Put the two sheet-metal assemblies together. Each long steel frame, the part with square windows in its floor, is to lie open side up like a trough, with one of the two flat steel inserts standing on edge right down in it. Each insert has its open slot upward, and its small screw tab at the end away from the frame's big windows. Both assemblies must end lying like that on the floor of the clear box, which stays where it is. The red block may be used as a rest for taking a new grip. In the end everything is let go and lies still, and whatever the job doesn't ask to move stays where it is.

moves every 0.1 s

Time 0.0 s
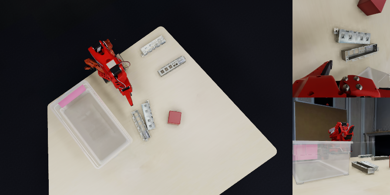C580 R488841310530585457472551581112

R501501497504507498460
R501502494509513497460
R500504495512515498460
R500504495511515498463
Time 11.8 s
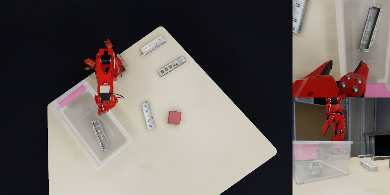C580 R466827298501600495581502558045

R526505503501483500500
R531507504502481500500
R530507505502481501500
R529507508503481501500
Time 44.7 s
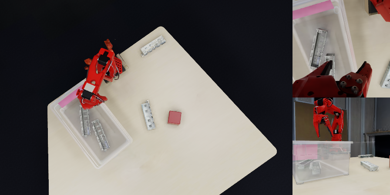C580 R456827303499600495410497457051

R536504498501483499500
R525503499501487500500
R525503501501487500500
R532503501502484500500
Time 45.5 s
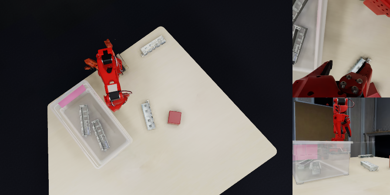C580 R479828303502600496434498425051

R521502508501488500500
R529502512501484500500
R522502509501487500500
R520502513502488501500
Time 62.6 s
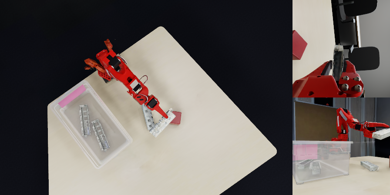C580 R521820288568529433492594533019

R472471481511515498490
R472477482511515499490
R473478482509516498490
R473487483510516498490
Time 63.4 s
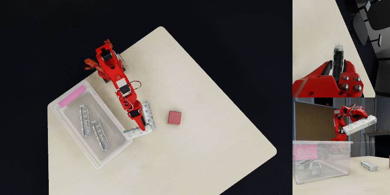C580 R499813276538554425512577563019

R472499487510517497490
R471500489510517497490
R471499490510517497490
R471499491510517497490
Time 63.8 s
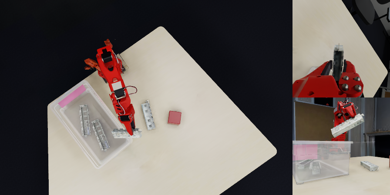C580 R488814273524565428529566569019

R471499492510517497490
R471499494510517496490
R471499495510518496490
R472500496510517496490
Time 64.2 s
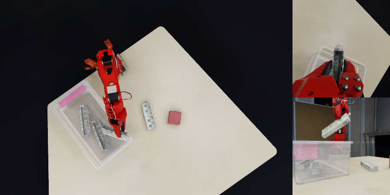C580 R477814271511575435548553570019

R472501497509517496490
R474505498510517496490
R476507497510517496490
R479512497511516495490
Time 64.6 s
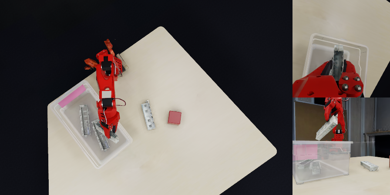C580 R468817271502584446565540565019

R481515497512516495490
R484520496513515495490
R486522495512515495490
R487524495513515495490
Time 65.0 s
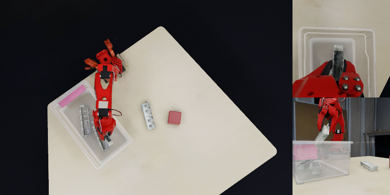C580 R463825270499592462579524556019

R487524495513515496490
R488525496512514496490
R489522497510513497490
R490516498508510498490
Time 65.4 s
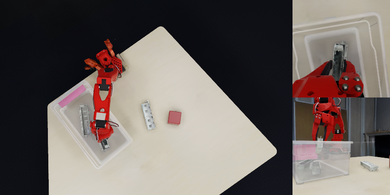C580 R459834268499597478589512545019

R493513498505507499490
R495512498503505499490
R495510499502504499490
R495508498501504500490
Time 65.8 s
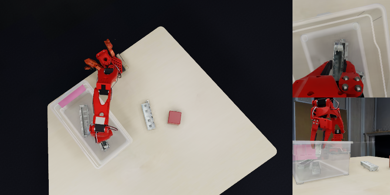C580 R458839268499599483591508542019

R496507499501504500490
R496507499501503500490
R496507498501503500490
R496506498500503500490
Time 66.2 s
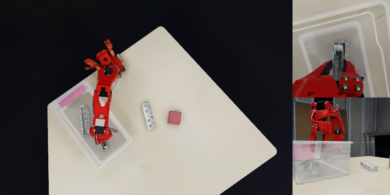C580 R458841268499599486591507540019

R496503499
R496501499
R497501499
R497501500
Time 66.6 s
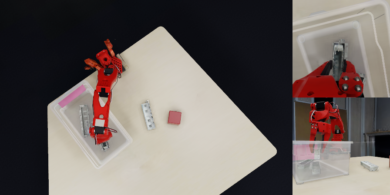C580 R458842268499599485591507540019

R497500500
R497500499
hold
hold
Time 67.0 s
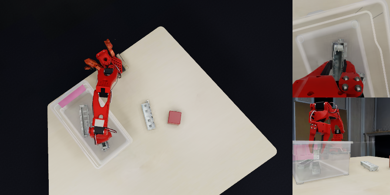C580 R457842268499599485592507539019

hold
hold
R500498501500496501490
R500498502501490501490
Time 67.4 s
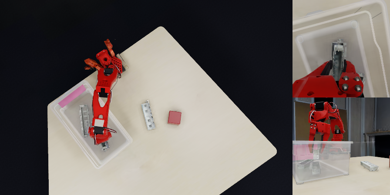C580 R457842267499599485591507541019

R500499502501492501490
R500500502501497500490
R501500502
hold
hold
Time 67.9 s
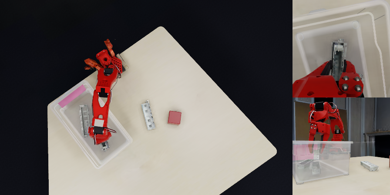C580 R457842268499599486590507544019

R501505502
R500512502501499500490
R500510501
R500506501500499500490
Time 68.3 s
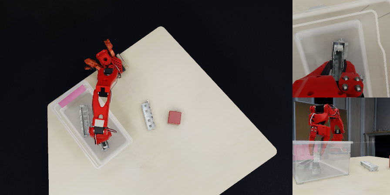C580 R457844268499599486589507544019

R499508503503499500490
R498511505507499499490
R498511502507499499490
R499511500506499499490
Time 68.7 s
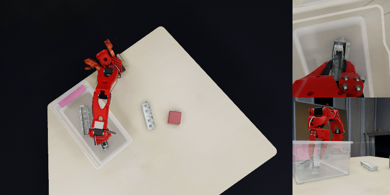C580 R456848269499600492589504545019

R501510499503499500490
R502509500
R503505499
R503503500
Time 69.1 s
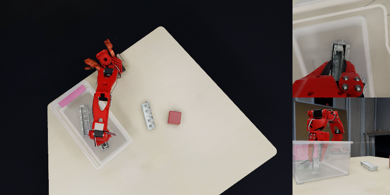C580 R456850268500600493589504545019

R502502501501500500514
R502501501500500500510
R502501500500499500507
R502503501
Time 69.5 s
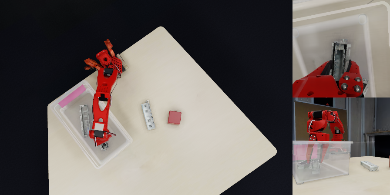C580 R456850269500600494589503545028

hold
hold
R503497500
R503495500499500500500
R502477500496500500500
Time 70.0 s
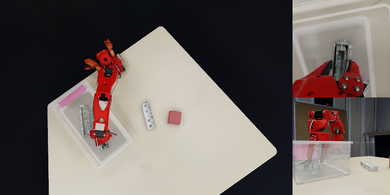C580 R457849269500600493589504546028

R501458500495500500500
R517457504493500500500
R534465506491500499500
R542468512492499497500
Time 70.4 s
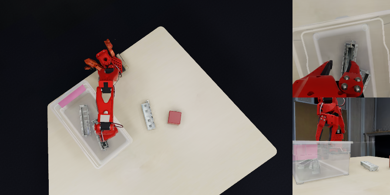C580 R466833271501599485589506546028

R539468515492500496500
R522480510495500497500
R507494504
hold
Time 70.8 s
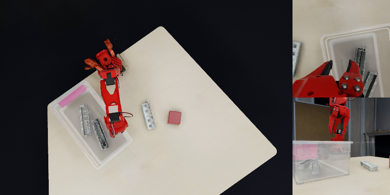C580 R475826273504597477588507547028

R498501502
R498501502
hold
hold
hold
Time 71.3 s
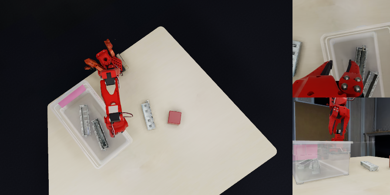C580 R475827274504598478588507547028

R513502506503506498524
R525505512507511497524
R533504517507506498517
R533502518505502499505
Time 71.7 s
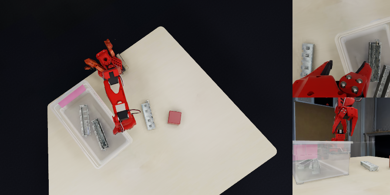C580 R484827279505599484594500535051

R532500519505501499500
R530505521505501500500
R528509522504502500500
R526510522504501500500
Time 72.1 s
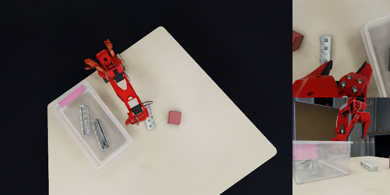C580 R495830288504600493595498530051

R522516520503501501500
R518524519503502501500
R515525518503502502500
R510516512
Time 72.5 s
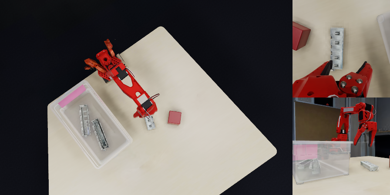C580 R502838295503600497596498527051

R507515509502500501500
R506516507
R506516507501500501500
R504514507
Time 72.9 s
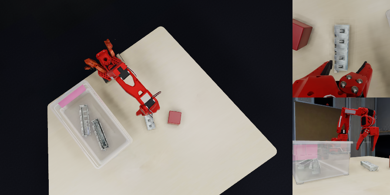C580 R504843297503600497597498525051

R504512506501500501500
R503510505
R502509505501500501500
R503508504
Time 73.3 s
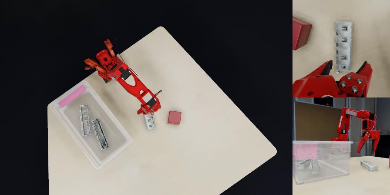C580 R505846299502600498597498524051

R503508504
R503508504501500501500
R501506503
R501503501
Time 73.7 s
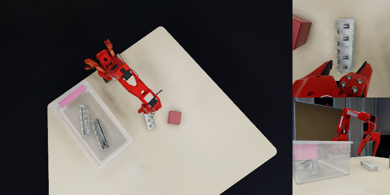C580 R505848300501600499597499524051

R501502501
R501502501
R501502500
R501502500
hold
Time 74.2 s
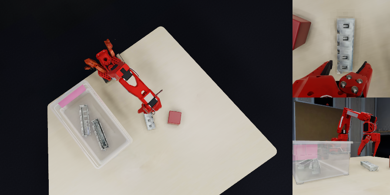C580 R505848300501600499597499524051

hold
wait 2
R500512500
R501523500
R498519502
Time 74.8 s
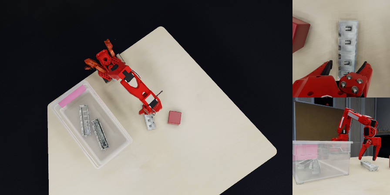C580 R506854299502600498597498525051

R495510501
R493507498
R493506499
R494504499
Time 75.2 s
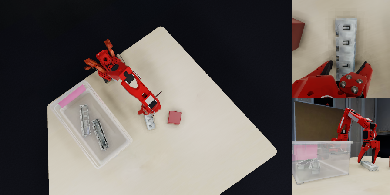C580 R505856299502600498597499524051

R496502499500500500461
R496502499501500501461
R497501499501500501472
R498500500500500500480
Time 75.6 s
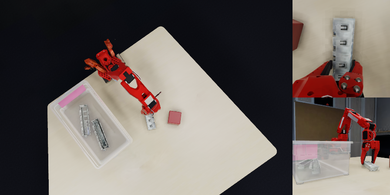C580 R505857299502600498597498523034

R497501500501500501480
R497500500501500501480
R499485499500500500490
R500470498499500499490
R501477497
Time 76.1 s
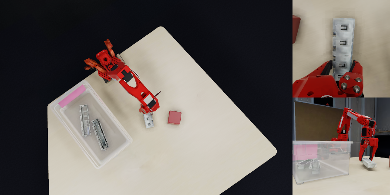C580 R503852301499600502597501523034

R504489496497500497490
R502496497
R502496497
R502496497
R503496498
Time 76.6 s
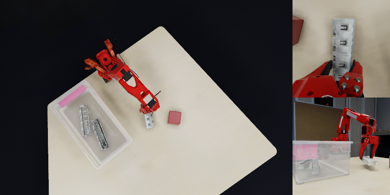C580 R503851300500600501597500523034

R502497498
R501498498
R501498499
hold
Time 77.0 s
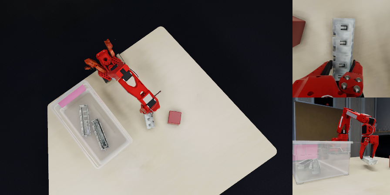C580 R504851300501600500597500524034

hold
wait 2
R500500500500477501490
R500500500500454501490
R500500501500448501490
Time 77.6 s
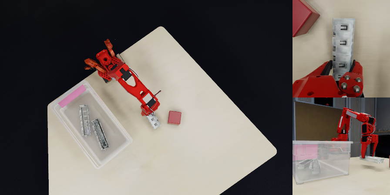C580 R504850298502600498578500563034

R499501502500448501490
R498502503500447502490
R499502503500448501490
R499502502500450501490
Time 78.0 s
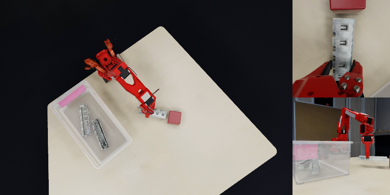C580 R504850299501600499510501600034

R498502501500450501490
R500495505499464500490
R502489510498478499490
R510488504497481498490
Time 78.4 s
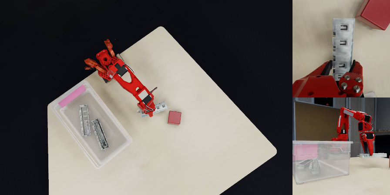C580 R505846300504600497463505593034

R516492498497481498490
R521493493496482498490
R523493492496482498490
R524494492496482498490
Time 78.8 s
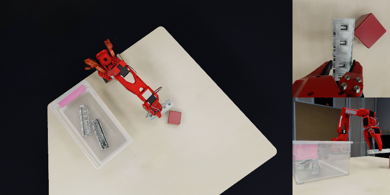C580 R513842296510599490442514580034

R524495492496482499490
R523496492496482499490
R523496492495483498490
R523498492495483499490
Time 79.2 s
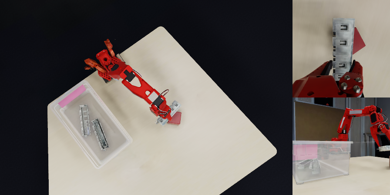C580 R523838291516598486424521562034

R522499492495483499490
R517508494496486500490
R514516496498490501490
R507517500500495502490
